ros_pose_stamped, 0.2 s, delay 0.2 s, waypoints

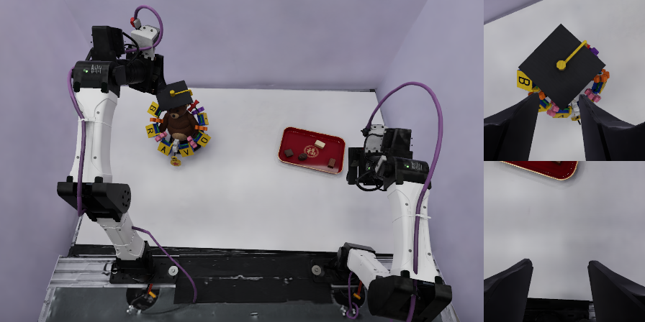R 227 -334 196, 57 0 -82, 1 -100 0, 54. L 443 247 359, 74 -33 -59, -42 -91 -1, 40. Camera -172 12 949, 52 0 -86, -1 -100 0
right_pose: {position: {x: 0.2268, y: -0.3339, z: 0.1960}, orientation: {x: 0.955, y: 0.004, z: 0.297, w: 0.001}}
right_gripper: {position: 0.0540}
left_pose: {position: {x: 0.4433, y: 0.2465, z: 0.3589}, orientation: {x: 0.869, y: -0.195, z: 0.446, w: 0.092}}
left_gripper: {position: 0.0404}

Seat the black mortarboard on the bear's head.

right_pose: {position: {x: 0.2265, y: -0.3338, z: 0.1950}, orientation: {x: 0.954, y: 0.003, z: 0.301, w: 0.004}}
right_gripper: {position: 0.0543}
left_pose: {position: {x: 0.4444, y: 0.2461, z: 0.3506}, orientation: {x: 0.876, y: -0.191, z: 0.433, w: 0.093}}
left_gripper: {position: 0.0402}
